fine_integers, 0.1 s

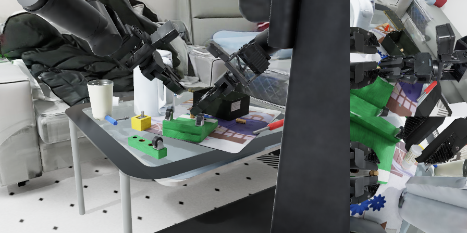R 311 -29 50, 50 51 -70, 71 -70 0, 13. L 315 29 141, 13 -80 -59, -84 22 -49, 15. Camera -527 573 387, 80 -50 -33, -53 -85 0
31072,-2918,4997,-24483,-10186,-10260,1329,31478,2881,14107,13039,-21694,11982,1494

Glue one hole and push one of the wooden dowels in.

30963,-2964,4281,-24512,-10230,-10211,0,31478,2880,14107,13043,-21699,11982,0
